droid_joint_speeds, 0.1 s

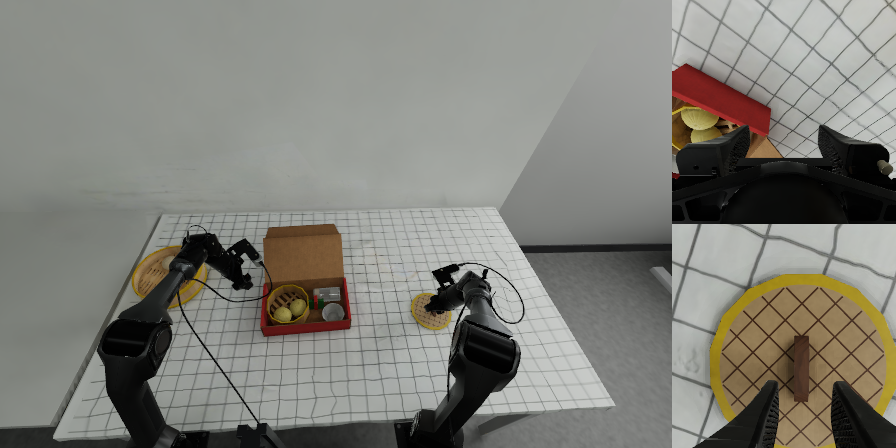R joints -28 101 -63 19 46 -57, 342 -415 56, 26 10 -96, 33 -94 0, 27. L joints -10 109 -93 -13 65 48, 422 191 126, 18 -23 -96, 79 61 1, 71. Camera -94 -61 910, 68 -4 -73, -4 -100 2

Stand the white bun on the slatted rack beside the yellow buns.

[0.00, 0.00, 0.00, 0.00, 0.00, 0.00, 0.71, 0.51, 0.15, -0.27, 0.21, 0.01, -0.83, 0.28]
